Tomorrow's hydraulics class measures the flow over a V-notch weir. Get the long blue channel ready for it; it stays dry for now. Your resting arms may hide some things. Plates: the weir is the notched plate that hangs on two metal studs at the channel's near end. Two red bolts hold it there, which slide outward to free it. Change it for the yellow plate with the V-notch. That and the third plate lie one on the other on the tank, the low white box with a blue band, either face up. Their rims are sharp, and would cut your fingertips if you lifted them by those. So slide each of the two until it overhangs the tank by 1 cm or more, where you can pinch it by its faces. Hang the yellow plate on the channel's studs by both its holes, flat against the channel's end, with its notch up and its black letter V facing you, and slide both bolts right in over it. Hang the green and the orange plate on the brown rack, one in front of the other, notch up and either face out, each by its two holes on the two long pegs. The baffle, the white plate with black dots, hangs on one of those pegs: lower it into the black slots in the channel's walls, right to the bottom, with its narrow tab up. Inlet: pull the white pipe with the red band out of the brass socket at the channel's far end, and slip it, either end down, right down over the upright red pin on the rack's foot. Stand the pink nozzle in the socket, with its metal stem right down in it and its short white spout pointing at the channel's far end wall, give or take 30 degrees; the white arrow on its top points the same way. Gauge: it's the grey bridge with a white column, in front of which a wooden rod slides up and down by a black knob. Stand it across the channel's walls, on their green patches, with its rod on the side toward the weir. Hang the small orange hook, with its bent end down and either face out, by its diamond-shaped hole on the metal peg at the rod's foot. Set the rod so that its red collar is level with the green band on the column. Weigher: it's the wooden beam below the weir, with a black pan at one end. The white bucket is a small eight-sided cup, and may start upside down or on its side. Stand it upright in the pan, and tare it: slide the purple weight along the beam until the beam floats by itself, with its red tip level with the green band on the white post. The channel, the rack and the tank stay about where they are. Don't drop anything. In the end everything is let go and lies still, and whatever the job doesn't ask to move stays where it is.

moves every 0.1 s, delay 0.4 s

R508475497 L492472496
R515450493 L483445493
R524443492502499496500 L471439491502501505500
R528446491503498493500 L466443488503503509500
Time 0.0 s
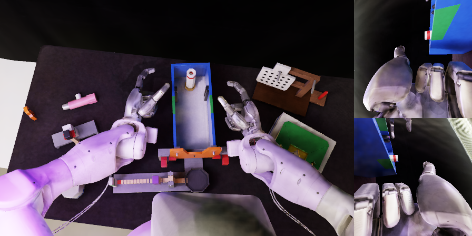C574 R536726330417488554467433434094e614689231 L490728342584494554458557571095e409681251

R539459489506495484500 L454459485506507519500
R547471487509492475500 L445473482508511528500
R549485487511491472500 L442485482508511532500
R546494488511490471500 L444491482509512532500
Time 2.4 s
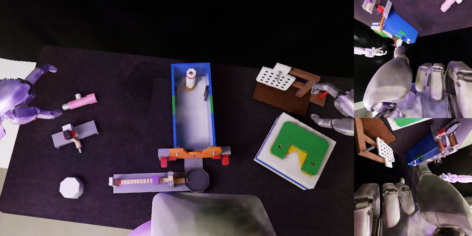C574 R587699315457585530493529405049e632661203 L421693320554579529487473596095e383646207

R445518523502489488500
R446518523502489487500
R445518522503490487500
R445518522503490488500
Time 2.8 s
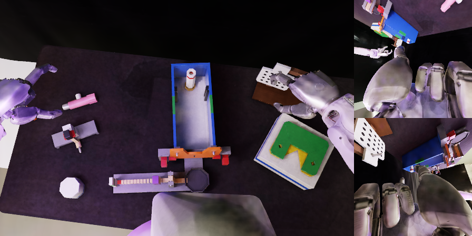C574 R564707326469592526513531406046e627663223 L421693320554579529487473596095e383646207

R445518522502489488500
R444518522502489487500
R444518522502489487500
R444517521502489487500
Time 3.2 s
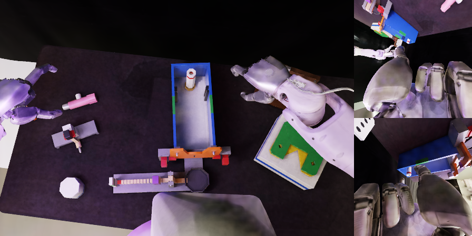C574 R542715337484595525533529410046e613663244 L421693320554579529487473596095e383646207

R445517521502489487500
R467510511502494493500
R489503501
hold
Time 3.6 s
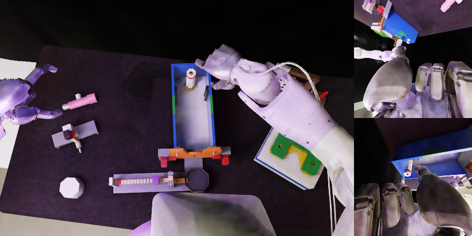C574 R520723348499597526552523417046e592663259 L421693320554579529487473596095e383646207

hold
hold
R500506500500493500500
R500511501500486500500
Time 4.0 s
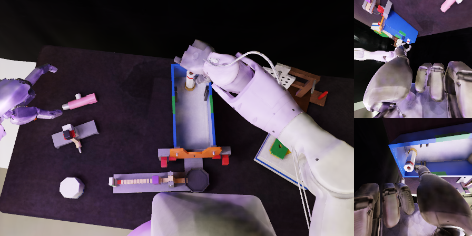C574 R512725351503596527557521421046e579664264 L421693320554579529487473596095e383646207

R501513501499488500500
R501513501499492500500
R500512500500496500500
R500512500
R501507501
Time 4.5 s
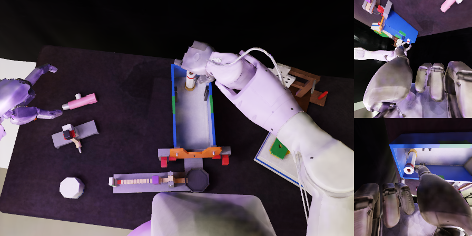C574 R513728351499596527567520429046e577665265 L421693320554579529487473596095e383646207

hold
hold
hold
R499500500500499500468
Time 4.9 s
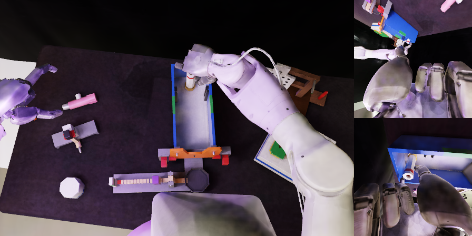C574 R513733352498596527570520431046e574667265 L421693320554579529487473596095e383646207

R499500500500499500468
R500500499500500500489
R500500500500500500490
R500500500500500500490
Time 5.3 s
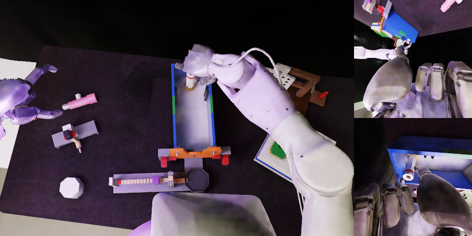C574 R513733352498596527570520432027e574667265 L421693320554579529487473596095e383646207

hold
hold
hold
hold
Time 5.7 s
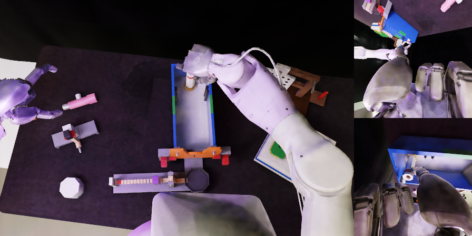C574 R513733352498596527570520432027e574667265 L421693320554579529487473596095e383646207

R500494500
R500489500
R500486501
R500486500
R500478500
R500470501
R500459501
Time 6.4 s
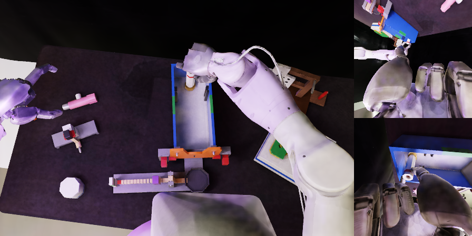C574 R513729351498596527571520432027e576665265 L421693320554579529487473596095e383646207

R501452500
R511448500501503500490
R520447500501505499490
R532448500502507498490e525464489
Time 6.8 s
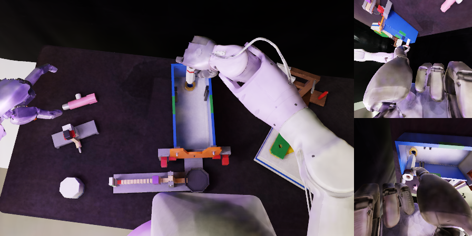C574 R513717351498596527571520432027e579658265 L421693320554579529487473596095e383646207

R538449498503508498490e528464485
R551463497502510499490
R557477495501511500490
R563493493500512501490
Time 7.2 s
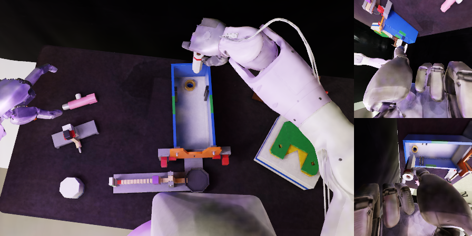C574 R520695350501596528567520428027e587647261 L421693320554579529487473596095e383646207

R563502492500512503490
R565507492499513503490
R564507491499513503490
R564507491499512503490
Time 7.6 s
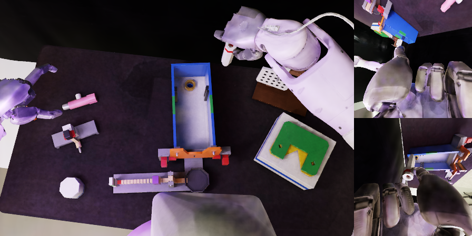C574 R543684347506595530555522419027e601640252 L421693320554579529487473596095e383646207

R564507491499512503490
R563507491500512503490e523503472
R564507491500512503490e520503473
R564506492499512503490
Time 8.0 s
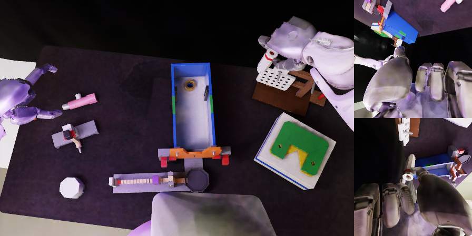C574 R570688343507596528538523410027e616642240 L421693320554579529487473596095e383646207

R564507491499512503490
R563507491500512503490
R563508491500513503490
R553521498499513500490
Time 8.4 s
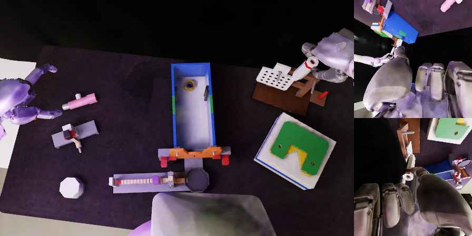C574 R597691338508596525521523405027e624645229 L421693320554579529487473596095e383646207

R543535506498513497490
R518548515498511495490
R498555521497509493490
R494541513498504495490
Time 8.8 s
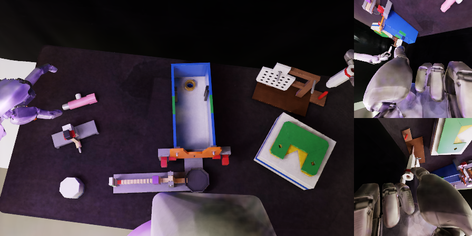C574 R622696334510597523502523403027e627648224 L421693320554579529487473596095e383646207

R497524503
R501511500
R500503500
hold
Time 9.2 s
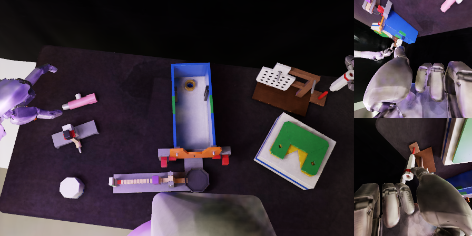C574 R626715340520596518491520402027e624652230 L421693320554579529487473596095e383646207

hold
R500501500499501501490
R500502501
R500503501499501500490
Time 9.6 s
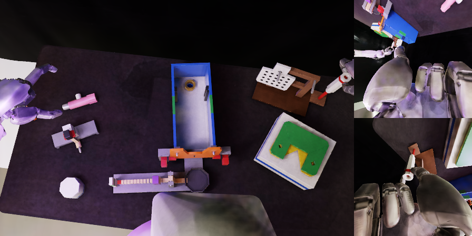C574 R626718340520596518491521403027e624653232 L421693320554579529487473596095e383646207

R499503501498501500490
R500503500
R500503500
R500503500
R499503500
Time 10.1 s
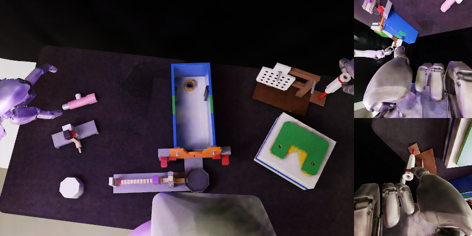C574 R626719341520597516489519402027e623654232 L421693320554579529487473596095e383646207

R500503500
R500503500
R500503500
R500503500
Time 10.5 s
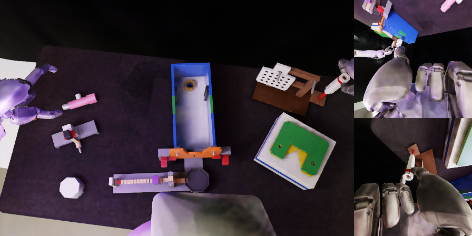C574 R626720341520597516489518402027e623654233 L421693320554579529487473596095e383646207

hold
hold
hold
hold
